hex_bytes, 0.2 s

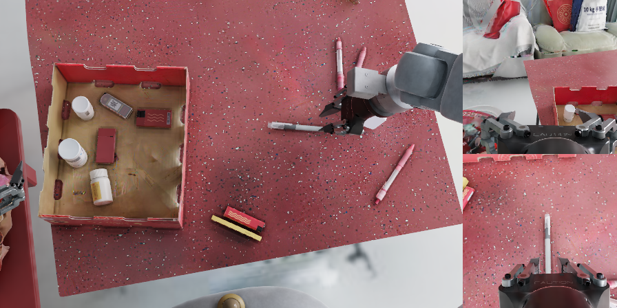R 176 1227 370, -42 91 3, 7 0 100, 29. L -385 1038 251, 5 56 82, 100 0 -6, 101. Camera 1279, 0 97 24, 100 0 0

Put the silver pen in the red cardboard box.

81B802804800800800B8D800800800800800800000
